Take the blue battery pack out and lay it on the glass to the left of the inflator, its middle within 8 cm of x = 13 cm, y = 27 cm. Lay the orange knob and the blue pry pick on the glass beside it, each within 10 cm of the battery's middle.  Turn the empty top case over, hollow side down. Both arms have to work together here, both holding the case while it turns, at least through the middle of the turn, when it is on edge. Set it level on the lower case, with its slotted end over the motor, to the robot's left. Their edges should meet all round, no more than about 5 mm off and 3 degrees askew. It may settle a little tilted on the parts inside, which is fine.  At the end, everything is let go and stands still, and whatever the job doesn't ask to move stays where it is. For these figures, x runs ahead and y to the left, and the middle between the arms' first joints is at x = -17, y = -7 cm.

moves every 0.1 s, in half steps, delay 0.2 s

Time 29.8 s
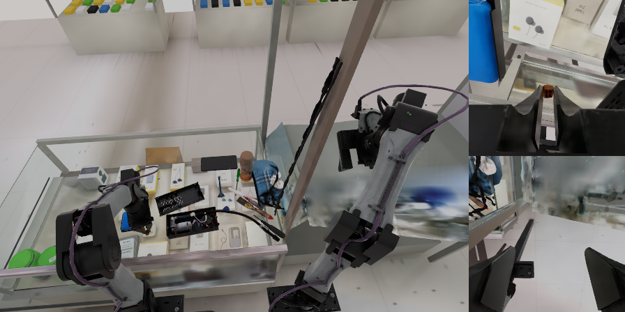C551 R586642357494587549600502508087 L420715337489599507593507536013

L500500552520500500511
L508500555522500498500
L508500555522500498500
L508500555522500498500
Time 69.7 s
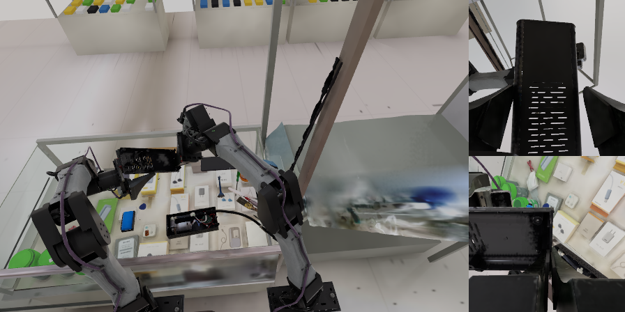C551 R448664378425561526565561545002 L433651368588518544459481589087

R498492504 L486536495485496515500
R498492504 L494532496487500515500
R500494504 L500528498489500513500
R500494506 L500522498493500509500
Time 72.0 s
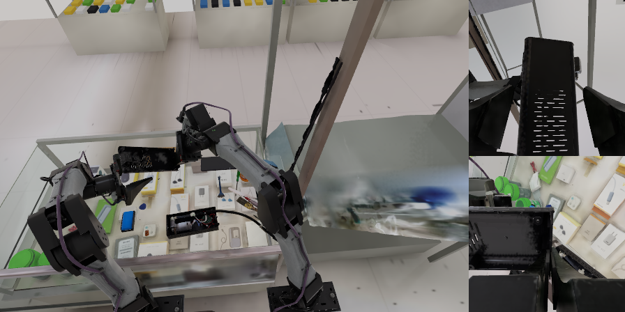C551 R448663378424559526564562546002 L430655367584527546457484589087

L515476517
L506480525
L502482526
L502488524
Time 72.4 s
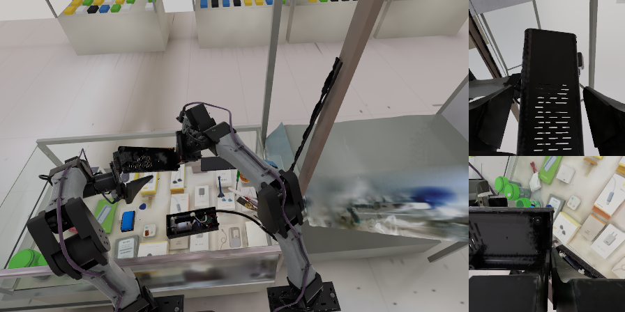C551 R448663378424559526564562546002 L432652367584527546457483589087

L506496521
R502504500 L508500519
R500504498 L513494517
R500504498 L517490515
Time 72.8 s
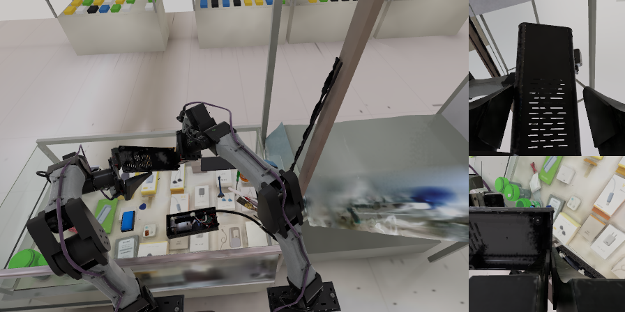C551 R448663379424559526564562546002 L431650368584527547457482588087

R498504498 L515490513504506502500
R498504496 L513490511508508505500
R498504496 L509494507513512509500
R498504496 L508498505517518513500
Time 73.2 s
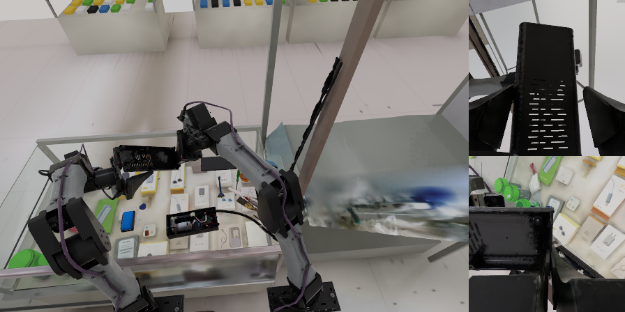C551 R448663379424559526564562546002 L432649369584527546457482589087

R500504496 L508506505513518511500
R500504496 L506520504507518507500
R502504496 L506522502502512504500
R502504496 L506520502498510502500
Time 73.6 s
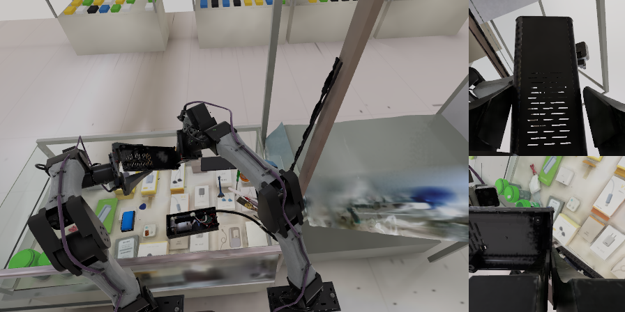C551 R448663380424559527564562546002 L433647368585528544464470588087

R502504498 L506516504496506500500
R502504498 L505516506494506500500
L503516508494504500500
L503516508494504500500
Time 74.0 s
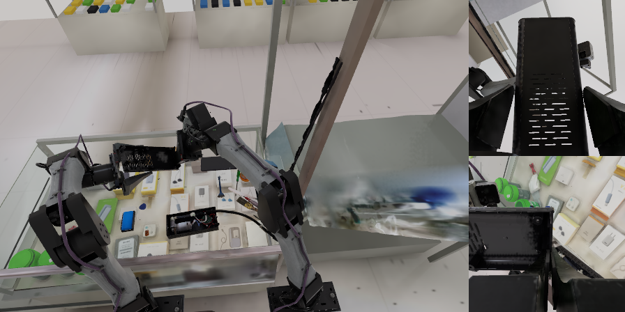C551 R448663379424559526564562546002 L433648368586528543467467589087

L503514506494504500500
L506510504494504500500
L504506502
hold
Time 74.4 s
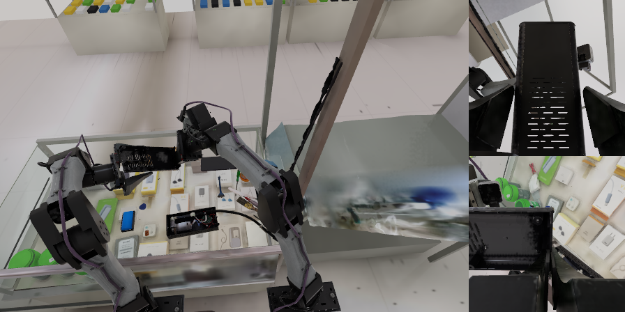C551 R448663379424559526564561546002 L433649368587529541468470590087

hold
hold
hold
L500500502500498500460
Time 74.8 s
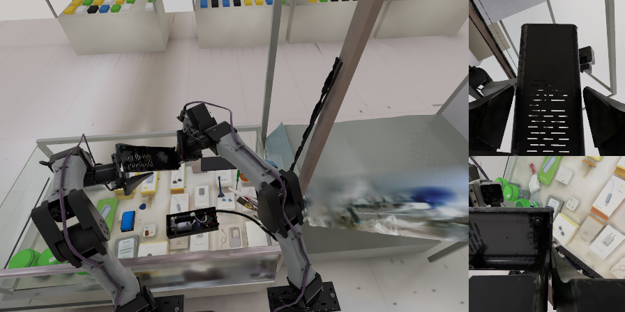C551 R448663379424559526564561546002 L433649368587529540469470590087

L500500500500498500460
L500500500500498500460
L500500500502500500460
L500500500502500500460
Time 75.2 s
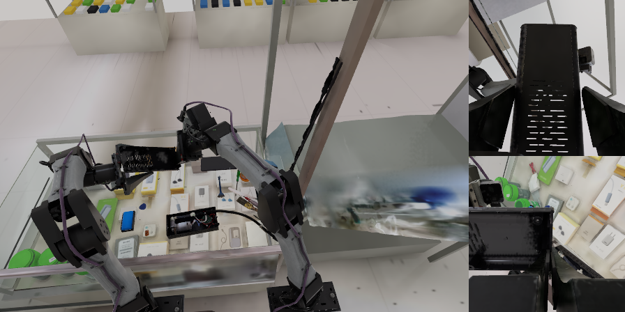C551 R448663379424559526564561546002 L433649368587529540469471590084

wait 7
R492494503504498504499 L496490502506498504490
R485488507505498510499 L492482503507496509490
R473474514512496519499 L483468507513494517490
R462460519518494526499 L477452508518492526490
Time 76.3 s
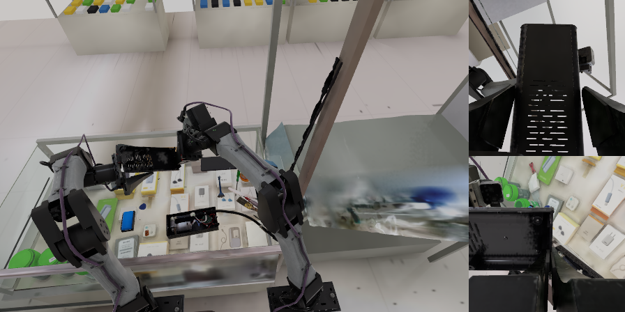C551 R448663380424559527564562547002 L433650369587530540469470590084

R448438524525490536499 L471428508527492534490
R438420527533488543499 L465412505535490541490
R434414527538488547499 L466408503538490545490
R434414525540490547499 L466410501540492545490
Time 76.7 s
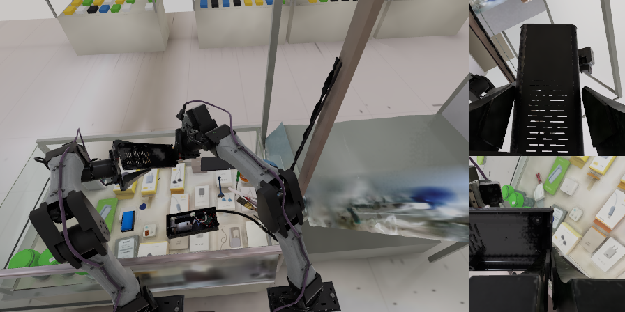C551 R444660383417547530555564553002 L431645371582537544471460587084

R438414525542492546499 L468414499543494544490
R442408523546492546499 L472412498547496542490
R444408521549494544499 L475414492547496542490
R446406520548494546499 L477416492549498542490
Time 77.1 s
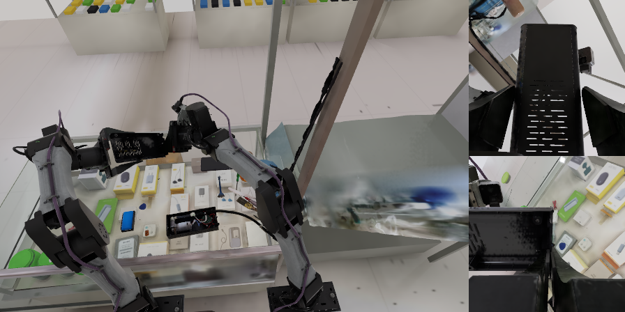C551 R436651387409525533541564565002 L426636373572544553479441578084

R450406520551496544499 L479418492549500542490
R454406518551498544499 L481422490551500542490
R461406515551500544499 L487422489551504542490
R465402513553504544499 L491422485553504544490
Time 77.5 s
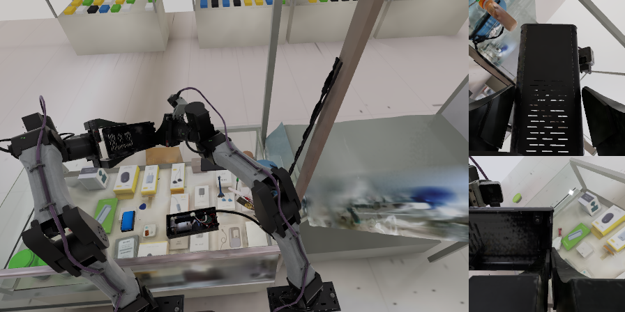C551 R431641391406501534529557577002 L423628373564545563490424564084

R473396510554506547499 L495418486555508545490
R477394506557508545499 L499418482555510545490
R484390503557510545499 L504418480557512545490
R488388501557510545499 L506418478557512545490
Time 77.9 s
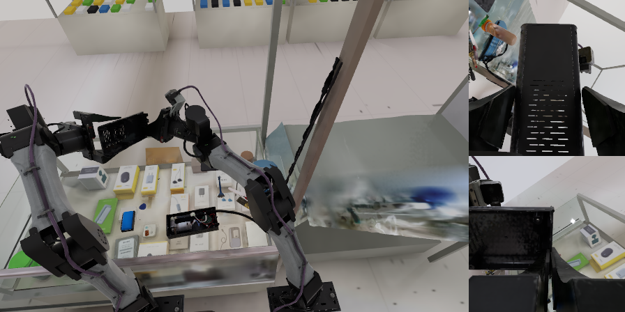C551 R427633393408478533521545587002 L421622373557543570505413549084

R494388496557512545499 L510418475557514545490
R503384492559514545499 L514416473559516545490
R511386489557518545499 L518420471559518545490
R515388487557520545499 L521422470559520545490
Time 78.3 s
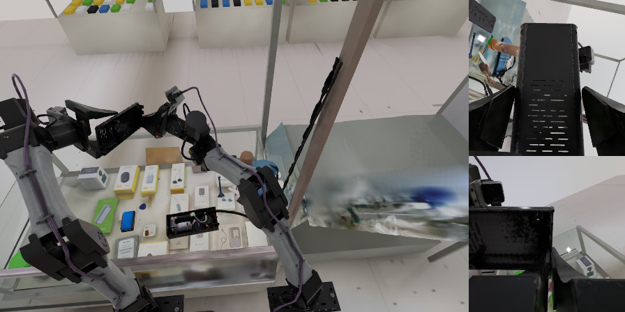C551 R425624394415457529516531594002 L420616373553538576522408531084

R521392484555522545499 L525424470557520545490
R526396482552524546499 L527426468555520545490
R532400479550524546499 L529430466552520546490
R536402477550526546499 L531432466552522546490
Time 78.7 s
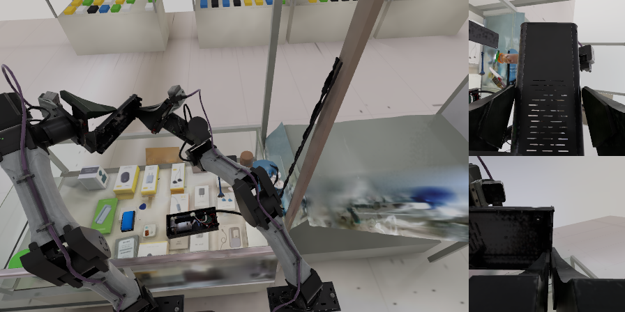C551 R426615393425438523518514597002 L421611371552532579539409511084

R542410475546526546499 L535436465549522544490
R544420476541524541499 L537444467543520542490
R542430477535522537499 L535452469537516535490
R536440479527520532498 L533458471532514531490
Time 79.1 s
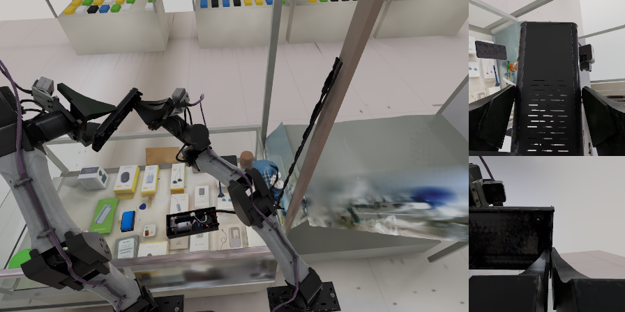C551 R430607391439422515523500597002 L424605369554526580555417491084

R532448481524518528499 L528464472526512526490
R529454484520516526499 L526466476524510524490
R527458486518516524499 L524468478520510522490
R523462486516514523499 L522472478518508522490
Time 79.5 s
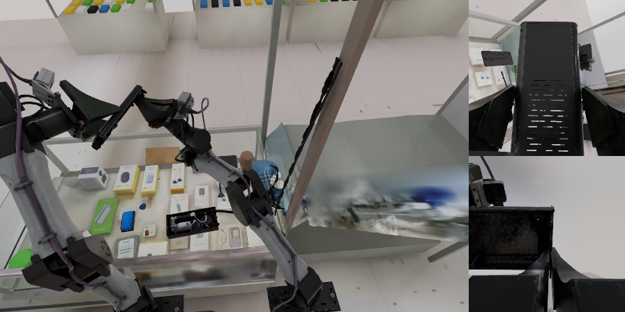C551 R433602389448415509528492596002 L426602367555524580562425480084

R523464486514514523499 L522474478518508520490
R517474491511512517499 L517482483513506515490
R512480495505510512499 L513488485509504511490
R508480495505508510499 L511486485507502509490
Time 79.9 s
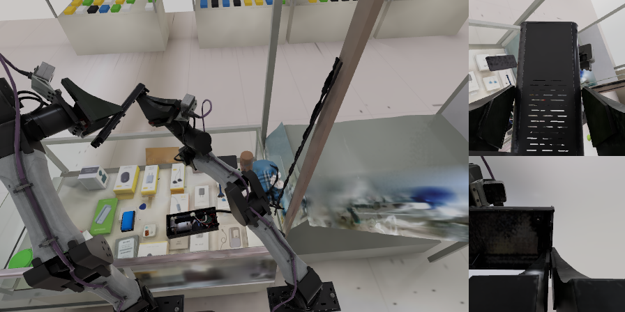C551 R436599387454411505532489594002 L428600365556523580567431473084

R508480497503508510498 L511486487507502507490
R508480497503508510499 L511486487507502507490
R508480497503508510499 L511486487507502507490
R506482497503508508499 L509486487506502504490
